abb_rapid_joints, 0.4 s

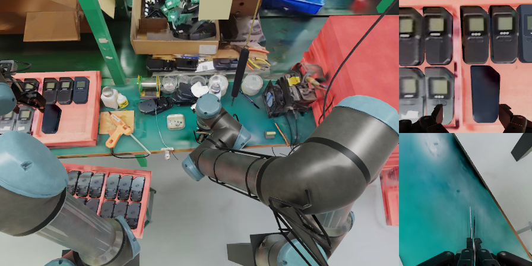R joints -49 -113 -124 -30 82 -17, 480 -118 21, 12 -7 -99, -84 52 -14, 5. L joints -57 -106 -105 -59 90 -145, 537 503 165, 0 0 -100, -2 -100 0, 80. Camera 69 -2 1035, 37 -8 -92, -8 -100 5
T_ROB_R: MoveAbsJ [-49.0,-113.2,-124.3,-30.1,82.3,-17.1], vmax, fine, tool0;
T_ROB_R: g_MoveTo 4.7;
T_ROB_L: MoveAbsJ [-56.7,-105.9,-104.6,-59.3,89.9,-145.3], vmax, fine, tool0;
T_ROB_L: g_MoveTo 79.5;

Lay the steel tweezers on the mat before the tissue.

T_ROB_R: MoveAbsJ [-48.9,-113.4,-124.6,-29.7,82.3,-17.1], vmax, fine, tool0;
T_ROB_R: g_MoveTo 20.0;
T_ROB_L: g_MoveTo 80.0;
